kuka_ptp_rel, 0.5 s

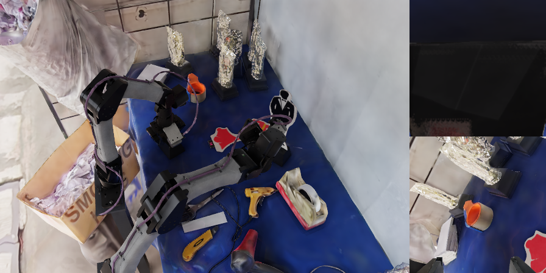R joints 21 128 112 -10 -55 34, 498 149 263, 19 95 -25, 52 -31 -80, 36. L joints 33 98 57 -50 0 99, 232 340 44, -2 0 -100, -92 -40 2, 85. Camera 192 -510 1101, 14 61 -78, 98 -22 0

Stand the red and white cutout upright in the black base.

R: PTP_REL {A1 0.46, A2 0.67, A3 0.36, A4 0.80, A5 -0.42, A6 0.69}
R: GRIP(35.9)
L: PTP_REL {A1 -1.41, A2 2.19, A3 14.08, A4 -10.51, A5 0.41, A6 -9.00}
L: GRIP(62.1)
